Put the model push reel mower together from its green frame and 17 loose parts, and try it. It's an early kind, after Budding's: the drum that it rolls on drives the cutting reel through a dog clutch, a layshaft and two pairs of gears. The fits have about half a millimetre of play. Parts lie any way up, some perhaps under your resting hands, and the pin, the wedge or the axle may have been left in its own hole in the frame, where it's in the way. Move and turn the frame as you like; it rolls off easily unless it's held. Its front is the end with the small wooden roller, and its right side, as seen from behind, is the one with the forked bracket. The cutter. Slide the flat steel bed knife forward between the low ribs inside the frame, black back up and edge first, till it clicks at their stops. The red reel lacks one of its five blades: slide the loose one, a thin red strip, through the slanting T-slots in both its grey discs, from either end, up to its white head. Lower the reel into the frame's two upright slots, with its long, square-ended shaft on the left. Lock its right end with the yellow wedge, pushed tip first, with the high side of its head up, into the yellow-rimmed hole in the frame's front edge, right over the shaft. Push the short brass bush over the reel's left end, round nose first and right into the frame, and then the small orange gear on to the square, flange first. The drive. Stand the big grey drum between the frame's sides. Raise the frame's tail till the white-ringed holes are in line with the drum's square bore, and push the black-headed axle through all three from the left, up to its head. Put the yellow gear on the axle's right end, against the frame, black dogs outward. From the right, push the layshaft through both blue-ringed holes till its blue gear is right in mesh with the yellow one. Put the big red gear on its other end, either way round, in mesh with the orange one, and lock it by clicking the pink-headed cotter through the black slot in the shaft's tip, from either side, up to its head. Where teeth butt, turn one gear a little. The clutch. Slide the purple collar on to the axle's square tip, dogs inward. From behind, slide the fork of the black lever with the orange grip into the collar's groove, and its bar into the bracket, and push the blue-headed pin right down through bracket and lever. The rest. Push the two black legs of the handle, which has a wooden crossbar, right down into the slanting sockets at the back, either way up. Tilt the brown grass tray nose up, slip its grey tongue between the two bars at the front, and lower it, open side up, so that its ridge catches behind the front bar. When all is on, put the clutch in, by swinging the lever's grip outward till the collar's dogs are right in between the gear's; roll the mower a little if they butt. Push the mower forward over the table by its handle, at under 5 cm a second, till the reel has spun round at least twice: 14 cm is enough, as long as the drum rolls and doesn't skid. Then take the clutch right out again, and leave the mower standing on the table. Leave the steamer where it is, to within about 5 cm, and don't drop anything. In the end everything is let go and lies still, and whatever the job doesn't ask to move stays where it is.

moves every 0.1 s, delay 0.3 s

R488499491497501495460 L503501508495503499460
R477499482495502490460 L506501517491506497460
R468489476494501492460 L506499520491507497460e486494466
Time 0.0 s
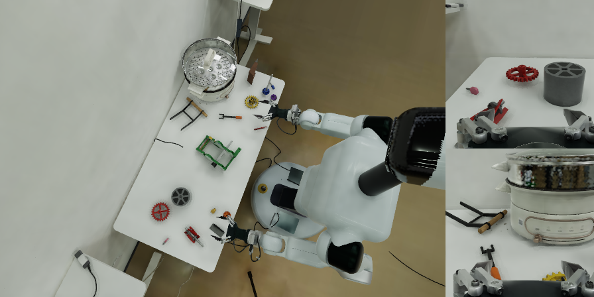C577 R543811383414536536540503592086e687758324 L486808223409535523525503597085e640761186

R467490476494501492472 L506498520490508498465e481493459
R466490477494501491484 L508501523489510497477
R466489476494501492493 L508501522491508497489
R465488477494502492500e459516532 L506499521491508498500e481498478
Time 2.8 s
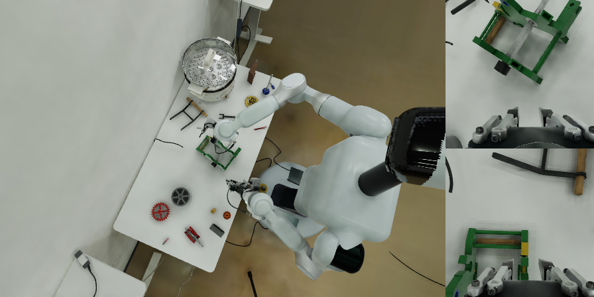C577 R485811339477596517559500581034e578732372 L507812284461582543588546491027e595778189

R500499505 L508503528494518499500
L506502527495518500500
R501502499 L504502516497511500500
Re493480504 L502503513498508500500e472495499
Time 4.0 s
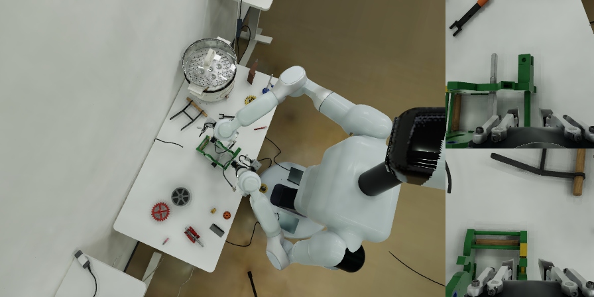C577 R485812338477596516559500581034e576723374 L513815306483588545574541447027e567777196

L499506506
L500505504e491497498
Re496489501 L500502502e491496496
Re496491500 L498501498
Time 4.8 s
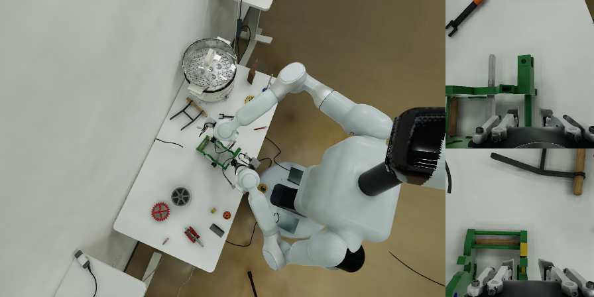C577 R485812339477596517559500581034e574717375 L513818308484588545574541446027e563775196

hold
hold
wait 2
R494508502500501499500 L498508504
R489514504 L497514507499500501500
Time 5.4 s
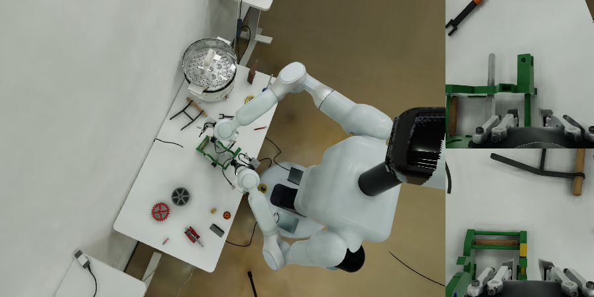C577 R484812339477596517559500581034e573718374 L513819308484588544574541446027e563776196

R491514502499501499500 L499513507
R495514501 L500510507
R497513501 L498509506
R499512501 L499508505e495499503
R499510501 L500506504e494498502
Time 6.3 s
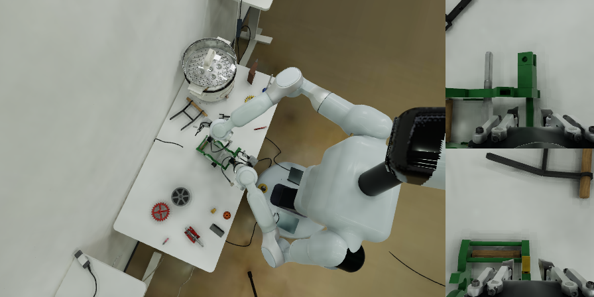C577 R480820341478596517561500580034e571720371 L511826312483588544573541446027e562776198

R500507500 L501503504
R500504499 L501501503
R500501498 L502499503
L502499502
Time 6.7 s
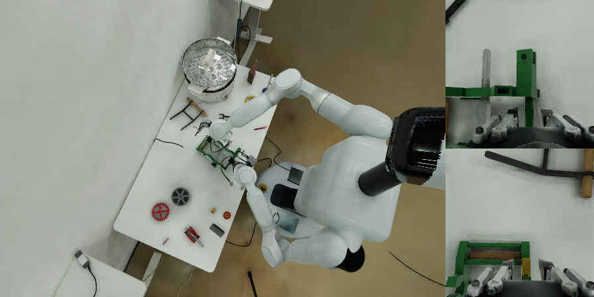C577 R480822342478596517561500580034e571721370 L510828312483589543574541446027e562776199

L502499502
L501499502
L501499502
hold
hold
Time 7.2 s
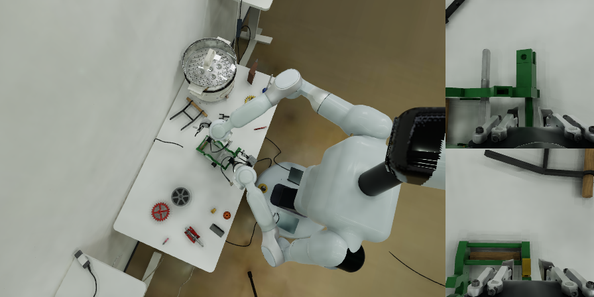C577 R480822342478596517560500580034e571721370 L511828312483588543574541446027e562776199

hold
R500500500500500500466 L500500500499500500474
R500500500500500500466 L500500500499500500474
R500500500500500500478 L500500500500500500485
R500500500500500500491 L500500500500500500491
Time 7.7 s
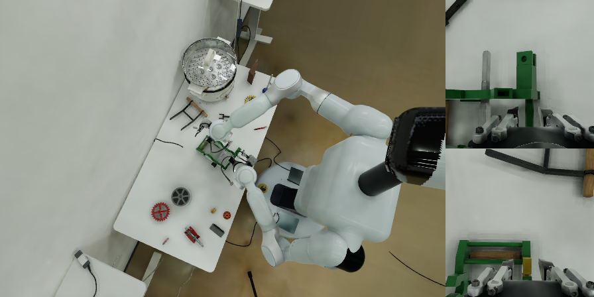C577 R480823342478596517560500580016e571721370 L511828313483589543573541446013e562776199

R500500500500500500491 L499500500500500500491
R500500500500500500491 L500500500500500500491
hold
hold
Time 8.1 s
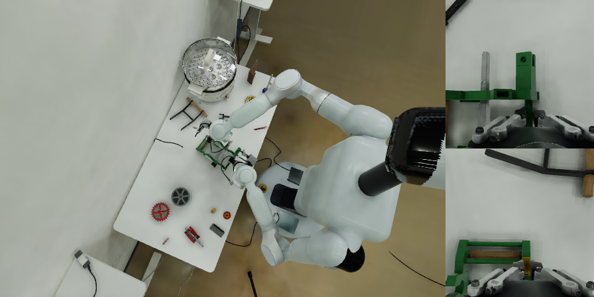C577 R480823342478596517560500580010e570721370 L511828313483589543573540446010e562776199

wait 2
R497500502
R495500504
R490500508
R487499510
R488499509
R490499508
R492499507
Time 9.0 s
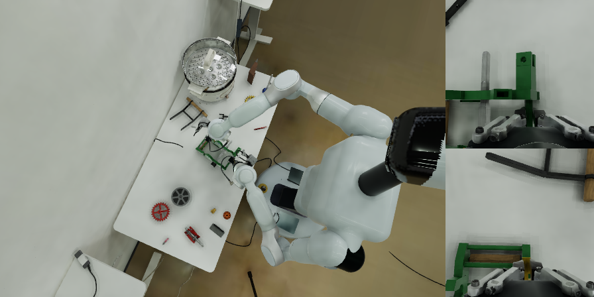C577 R477823344479596516560500580010e569721369 L511828313483589543573541446010e562776199

R492499507
R492499507
R492499507
R493499506
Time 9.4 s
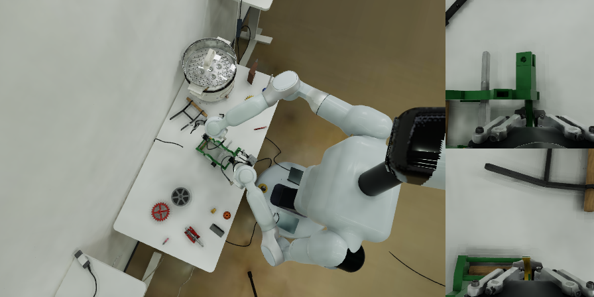C577 R474823346479596516560500580010e568721367 L511828313483589543573541446010e562776199

R495499504
R497499503
R498499502
R498498502
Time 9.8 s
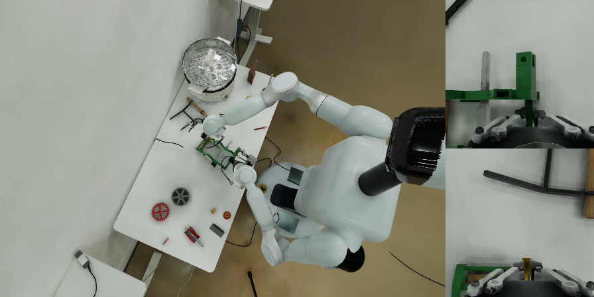C577 R472823347479596517560500580010e567721367 L511828313483589543574541446010e562776199

R498498501
hold
hold
hold
R513501507500503500491
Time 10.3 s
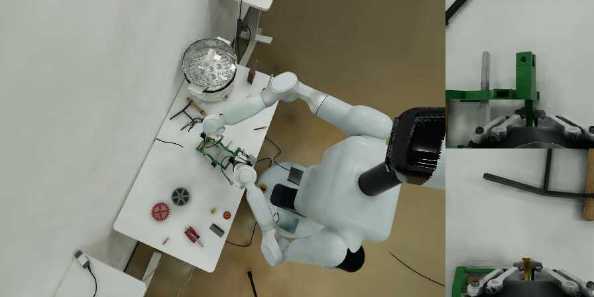C577 R472822348479596517560500580010e568721368 L511828313483589543574541446010e562776199

R527502514500507500491
R536504519499508499491
R524503513499505499491
R523503512499505499491
R530503513499507499491
R535504518499508499491
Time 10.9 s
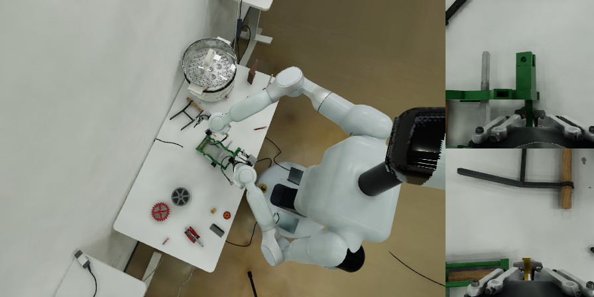C577 R482823353480596518567500574010e575721375 L511828313483589543574541446010e562776199

R533505517499507499491
R528506514499506499491
R524506511500506499491e518506509
R516504507500504499491e512505505
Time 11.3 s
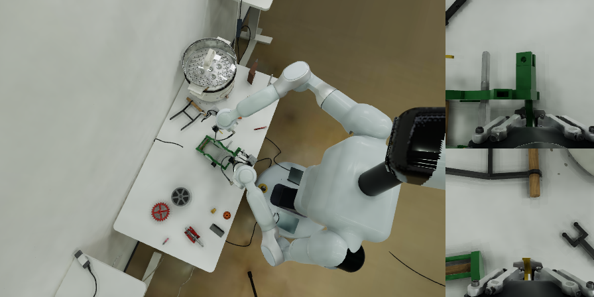C577 R493824359482597519574500567010e583721380 L511828313483589543574540446010e562776199

R509509503
R505512502
R506512503500502499491
R506511503
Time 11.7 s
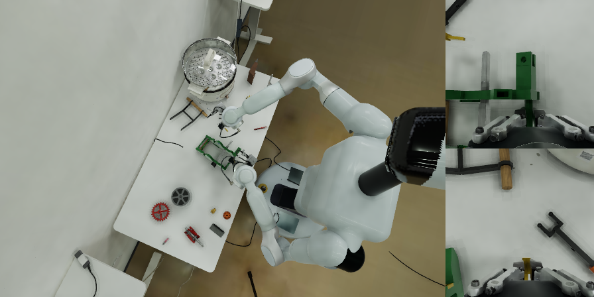C577 R498826361484597520577500564010e587723382 L511828313483589543574540446010e562776199

R504510501
R503507500
R503507500
R502508500
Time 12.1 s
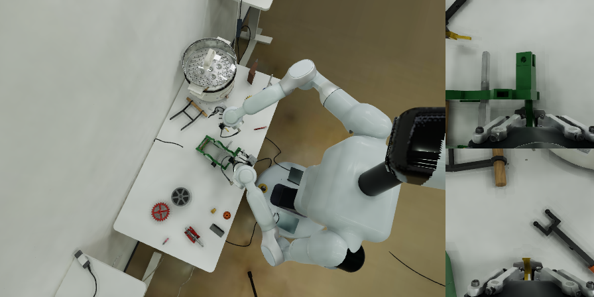C577 R499829362485597520578500563010e587724382 L511828313483589543574540446010e562776199

R503510500
R502507500
R502503500
R502502499
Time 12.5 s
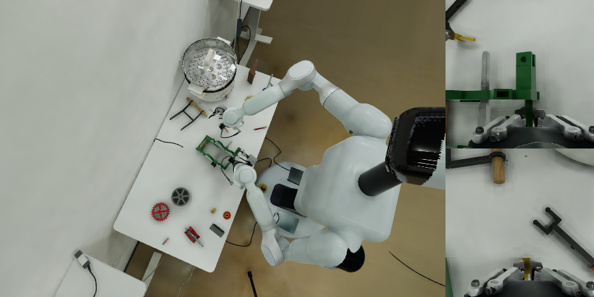C577 R499832362484597520578500563010e587725382 L511828313483589543574540446010e562776199

R502502499
R502501500
R502501500
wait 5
R500500500500500500518 L500500500500500500518
R500500500500500500518 L500500500500500500518
R500500500500500500515 L499500500500500500515
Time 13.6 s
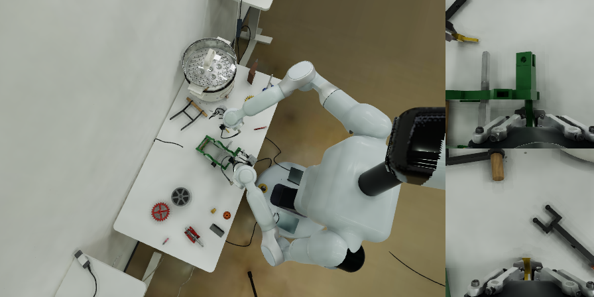C577 R500832362485597520578499563010e587725381 L511828313483589543574540446010e562776199

R500500500500500500505
hold
hold
hold
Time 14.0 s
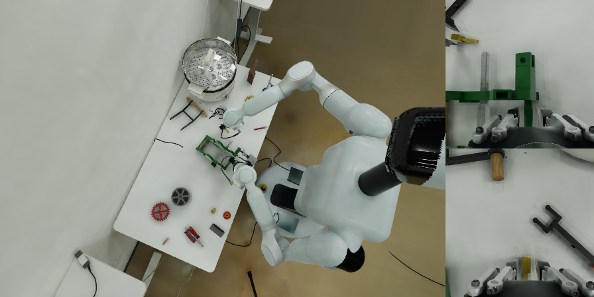C577 R500832362485597520578499563026e587725382 L511828313483589543574540446027e562776199

R501491498 L501493496
R503483496 L502485493
R503477493499497500500 L503476489
R503475491499493500500 L504471487
R503482491499489499500 L496467488504500505500
R503490491499487498500 L489465490507500508500
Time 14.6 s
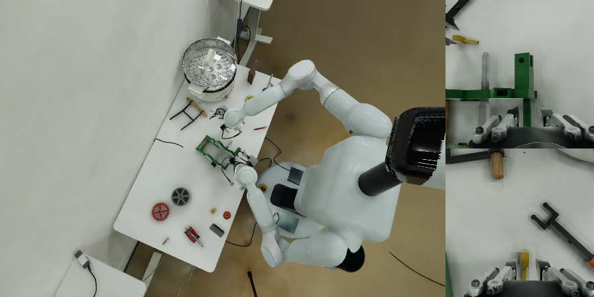C577 R502826360485597519576499565026e588723383 L513821309484589543574540445027e561775196

R504494492500488498500 L490470490507501507500
R503495492500488499500 L484481485507501508500
R503495491499487499500 L477490478507500509500
R504495493499487499500 L476496474506500508500
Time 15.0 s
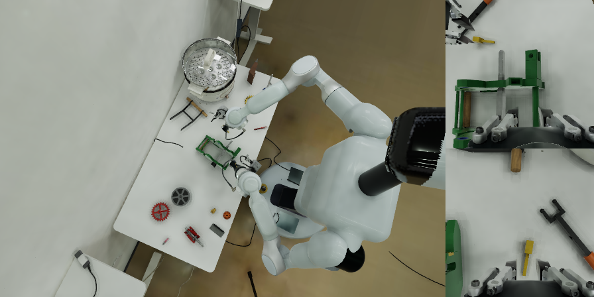C577 R504823356485598516565498576026e590720385 L510810306477584549570549448027e563773188

R504494492499487499500 L476499475506500508500
R505494491500486499500 L474502474506499508500
R503495492500487499500 L478505477505499506500
R504494491499485499500 L481516482505500507500
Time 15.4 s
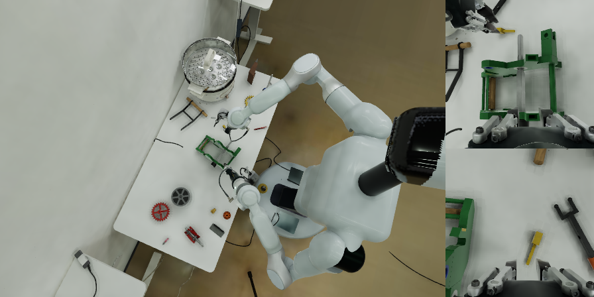C577 R506821352484598511549498587026e591718386 L499806297467574558561564453027e568770177

R505493489499482499500e498482504 L482525486506500508500
R507493488500481499500e497478504 L487530494502499504500
R506492490500481499500 L489525505
R506492488499481500500 L495511509
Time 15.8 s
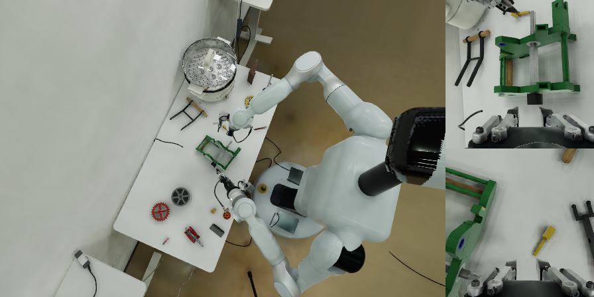C577 R508819346484599505523499597026e591713387 L490811291458564565553575460027e573768170

R506492488500481500500 L497503503
R507491491501480500500e481446494
R504490490501479501500
R505491491501480501500
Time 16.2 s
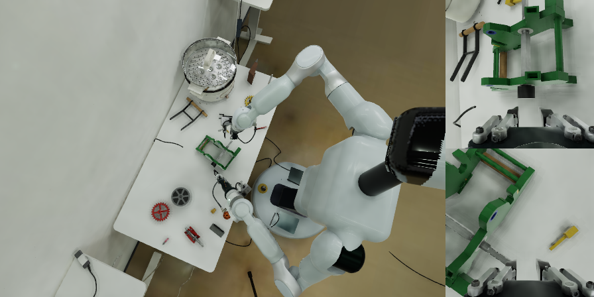C577 R512817340484599498496501600026e588701388 L488816293458564565553575460027e574769171

R506492488501480501500
R507493488501480502500
R507493487500480502500
R508494486499481501500e493476492
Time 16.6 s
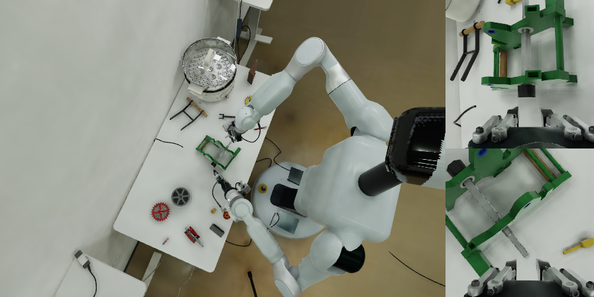C577 R513815335483598494470501595026e584688386 L488816293458564565553575460027e574769171

R507494487500481502500e490474489
R506493488501480503500
R507494486500480503500
R506496486500482503500e490479488
